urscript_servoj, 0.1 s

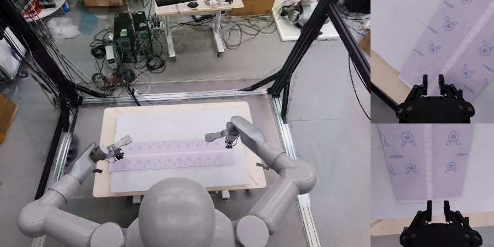R joints 88 47 -108 -80 14 30 62, 491 -290 91, 10 -1 -99, 99 -1 10, 21. L joints -78 65 103 -90 -42 35 -26, 492 332 61, 39 -17 -90, -80 -54 -25, 20. Camera -19 -15 1293, 48 -3 -88, -6 -100 0
servoj([1.5407, 0.8118, -1.8862, -1.3879, 0.2366, 0.5272, 1.0898]) # right
rq_move(177) # right
servoj([-1.3570, 1.1384, 1.7903, -1.5652, -0.7399, 0.6026, -0.4599]) # left
rq_move(181) # left

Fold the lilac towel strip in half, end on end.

servoj([1.5561, 0.8390, -1.8915, -1.3859, 0.2321, 0.4951, 1.1069]) # right
rq_move(176) # right
servoj([-1.2767, 1.2107, 1.7492, -1.6050, -0.8704, 0.5523, -0.3019]) # left
rq_move(174) # left
